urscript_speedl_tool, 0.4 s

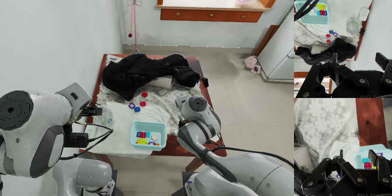R 213 846 432, 3 96 28, -34 27 -90, 61. L -223 543 313, 1 87 50, -100 0 2, 87. Camera 1118, 1 82 57, 100 -2 0

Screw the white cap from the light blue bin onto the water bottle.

speedl(in_tool([-0.091, 0.070, 0.054, -0.07, 0.10, -0.70]), a=5) # right
rq_move(77) # right
speedl(in_tool([0.032, 0.014, -0.129, 0.00, -0.01, 0.00]), a=5) # left
rq_move(2) # left
